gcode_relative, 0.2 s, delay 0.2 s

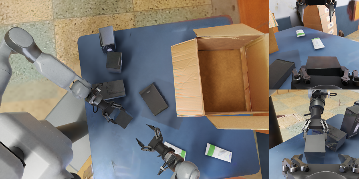R 316 -322 211, -1 80 -60, 100 6 6, 89. L 299 -208 124, 4 -92 -40, -100 -2 -6, 69. Camera 386 -208 1438, 6 4 -100, 63 -78 1

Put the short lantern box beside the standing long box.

T1 G91 G1 X0.0 Y0.0 Z0.0 A0.0 B0.0 C0.0 S89.4
T2 G91 G1 X0.5 Y-0.7 Z0.2 A0.0 B0.0 C0.0 S29.0
